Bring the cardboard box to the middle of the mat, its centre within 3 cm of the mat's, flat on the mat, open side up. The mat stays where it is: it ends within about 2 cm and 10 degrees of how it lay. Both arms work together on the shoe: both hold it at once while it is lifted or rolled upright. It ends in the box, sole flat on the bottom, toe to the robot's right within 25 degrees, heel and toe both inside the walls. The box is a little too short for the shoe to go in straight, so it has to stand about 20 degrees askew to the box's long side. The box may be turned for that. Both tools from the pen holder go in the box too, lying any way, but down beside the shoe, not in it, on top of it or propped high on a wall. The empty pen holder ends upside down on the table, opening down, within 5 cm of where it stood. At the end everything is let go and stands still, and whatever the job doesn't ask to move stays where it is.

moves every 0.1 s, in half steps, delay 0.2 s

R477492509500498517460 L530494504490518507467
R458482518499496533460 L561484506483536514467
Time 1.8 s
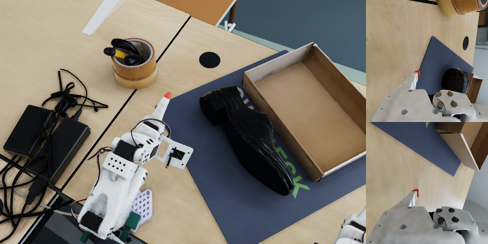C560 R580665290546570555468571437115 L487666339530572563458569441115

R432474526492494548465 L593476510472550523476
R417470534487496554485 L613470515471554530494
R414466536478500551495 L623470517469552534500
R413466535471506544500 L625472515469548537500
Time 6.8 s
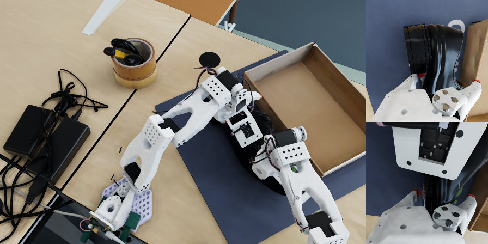C560 R541666314503600503424504436070 L524666346512599511413516454083

R503502503500500500460 L504500496501506499460
R504504501499500499460 L503498497501504499460
R504504501499500499460 L504500496500506500460
R503506500499500499460 L504500496500506500460
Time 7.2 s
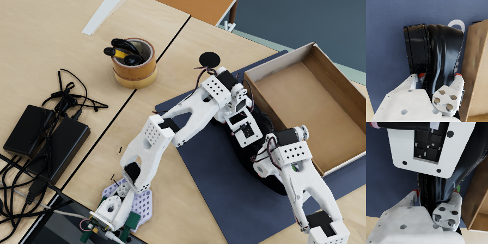C560 R541666315503600504423505437050 L524666346512599511413516454059

R503506500 L506498497
R504504501 L504498496
R503504500 L503500497
R504504501 L504500496
R504498501500500500490 L504490496503506497490
R506492500503498500490 L503482497506506494490
R506484500506494500490 L504472499508504489490
R506474500507494501490 L506460497511504486490
R506466491510488501490 L501452484510500484490
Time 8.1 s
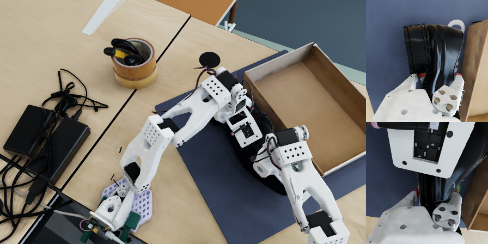C560 R541665315503600504423505437049 L524666346513598512413517454059

R505462486514484503460 L497448477508494483460
R507468473513476501460 L489456453500486486460
R507474462507468498460 L482466435494478489460
R508484455503464497460 L478476423489472492460
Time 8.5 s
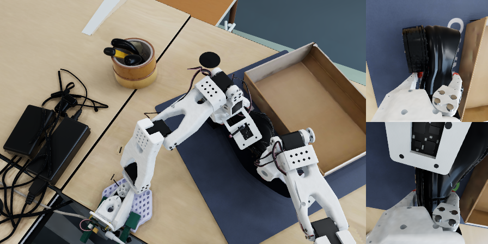C560 R542661312502600507429506430045 L522661341516598513415520451055

R508490452500462497490 L476484415486468495460
R505496452500462497490 L478490411486468495460
R501492453506458500460 L476500410484472496462
R498496456504458501460 L475506414483474500480
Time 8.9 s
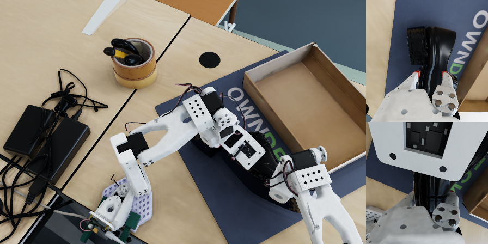C560 R544660301504600502447504415044 L518657325518598509432520430029

R498500459503458500460 L476508415484476502493
R497508469499466499490 L482514435489484506500
R494516475491472497490 L485520452493490510500
R496522485491480497490 L490526473496494516500
